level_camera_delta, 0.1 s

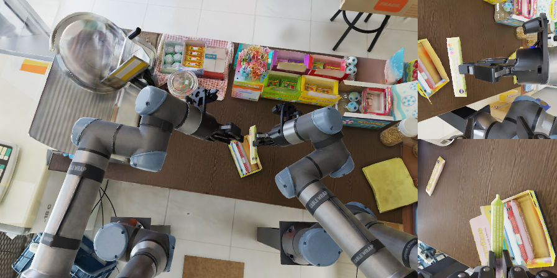R 157 1004 275, -51 86 2, 86 51 0, 12. L 64 842 243, 70 71 -11, 70 -71 -10, 51. Camera 1203, -1 96 28, 100 1 0

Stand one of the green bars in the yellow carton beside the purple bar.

R493589500504471459488 L500500500500500500501
